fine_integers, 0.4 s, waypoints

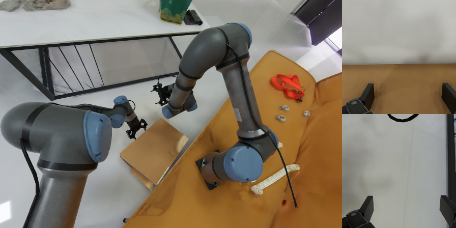R 567 -331 169, 36 47 -80, 89 8 45, 87. L 369 -164 50, -55 -21 -81, 36 -93 0, 87. Camera 109 -41 1002, 31 -37 -88, -43 -88 22
56701,-33149,16937,-18769,-22958,-9777,8672,36922,-16410,4988,28380,5256,-9268,8725

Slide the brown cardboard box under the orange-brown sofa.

56680,-33172,16936,-18767,-22959,-9772,8744,27527,-20304,4996,27286,5259,-11297,8760
